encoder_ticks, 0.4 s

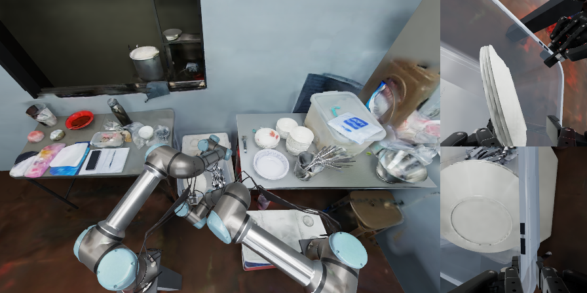R joints 144 -8 68 -176 -116 -48, 463 263 -280, 58 5 -81, -81 -9 -58, 22. L joints 56 -11 48 -86 -80 -67, 627 196 -240, -43 51 -74, -32 68 66, 64. Camera -97 50 971, 62 -3 -78, -7 -100 -1
3684,1960,2821,49,729,1503,22,2685,1922,2595,1069,1142,1291,64

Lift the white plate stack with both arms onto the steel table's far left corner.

3684,1960,2821,49,729,1503,0,2690,1943,2550,1112,1114,1205,47
